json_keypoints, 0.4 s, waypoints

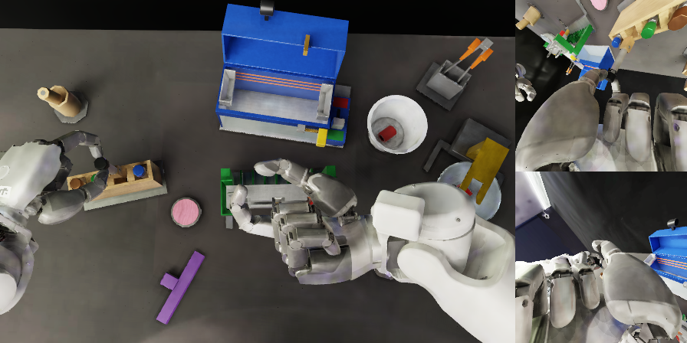R 381 23 327, 54 73 40, 78 -62 9, 21, tips -51 -72 198, -47 -99 197, -29 -70 100, -9 -76 95, 9 -85 85. L 419 244 182, 26 -51 -82, 92 37 6, 17, tips -43 84 192, -41 107 191, -23 78 97, -4 79 91, 17 85 83. Camera 302 11 866, 16 1 -99, 4 -100 -1
{"right": {"points": [315.5, -64.7, 278.6, 365.0, 36.1, 325.4, 396.8, 10.7, 328.8], "thumb": [-50.8, -72.0, 197.9], "index": [-47.5, -98.8, 196.9], "middle": [-29.2, -70.4, 100.1], "ring": [-9.1, -75.5, 95.1], "little": [8.5, -84.8, 84.6]}, "left": {"points": [387.5, 304.9, 280.5, 436.1, 250.6, 183.4, 402.0, 236.8, 181.1], "thumb": [-43.5, 83.6, 191.6], "index": [-41.5, 107.1, 191.2], "middle": [-23.4, 77.6, 97.3], "ring": [-3.7, 78.8, 90.5], "little": [16.5, 85.3, 83.3]}}

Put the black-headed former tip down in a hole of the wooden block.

{"right": {"points": [315.5, -64.8, 278.6, 364.1, 37.0, 325.2, 397.8, 9.9, 328.9], "index": [-47.1, -98.0, 196.5]}, "left": {"points": [384.7, 308.4, 242.8, 426.0, 249.1, 146.5, 407.5, 241.5, 145.4], "index": [-41.4, 107.1, 191.1], "middle": [-23.5, 77.7, 97.2], "ring": [-3.6, 78.7, 90.6]}}
